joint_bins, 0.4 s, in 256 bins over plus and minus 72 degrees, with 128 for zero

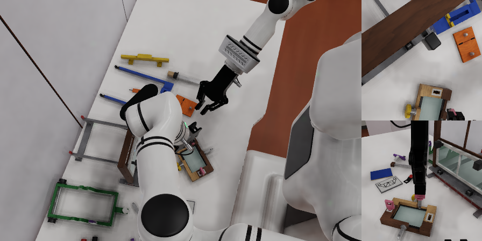R joints 3 80 45 90 -63 24 -89, 283 -126 72, 38 69 -62, 88 -48 1, 14. L joints -84 -94 -21 -63 -111 59 158, 287 -20 97, -16 -25 -95, -53 -80 30, 5. Camera 227 260 949, 11 -36 -93, -96 -29 0

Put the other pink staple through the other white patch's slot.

128 128 128 128 128 128 128 57 108 112 135 140 137 134 123 0
